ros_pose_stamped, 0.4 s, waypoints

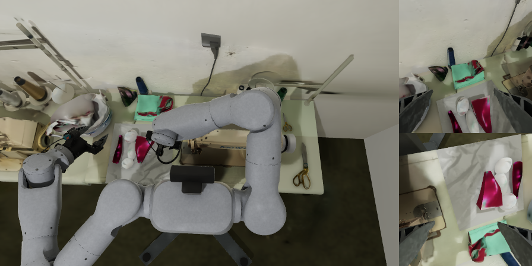R 249 152 247, 8 22 -97, 22 95 24, 82. L 256 398 336, 75 -32 -59, -38 -93 2, 83. Camera -17 -23 1211, 31 2 -95, 4 -100 -1
right_pose: {position: {x: 0.2486, y: 0.1515, z: 0.2475}, orientation: {x: 0.116, y: 0.986, z: 0.117, w: 0.029}}
right_gripper: {position: 0.0820}
left_pose: {position: {x: 0.2560, y: 0.3983, z: 0.3364}, orientation: {x: 0.875, y: -0.167, z: 0.445, w: 0.096}}
left_gripper: {position: 0.0826}

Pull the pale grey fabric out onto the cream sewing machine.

right_pose: {position: {x: 0.2384, y: 0.1549, z: 0.2372}, orientation: {x: 0.090, y: 0.990, z: 0.103, w: 0.035}}
right_gripper: {position: 0.0814}
